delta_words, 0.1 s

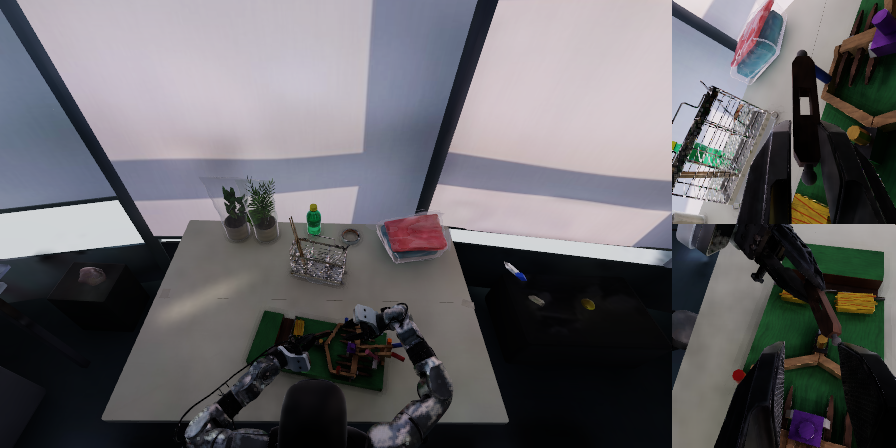R 55 894 410, -87 50 -2, -3 0 100, 29. L -43 948 412, 75 20 63, 26 78 -56, 14. Camera 1073, 2 73 69, 100 -3 0

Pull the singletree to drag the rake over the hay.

R right 0 tipaway 0 open 1 L left 8 down 6 away 3 tipnear 12 ccw 3 tipright 4 close 14
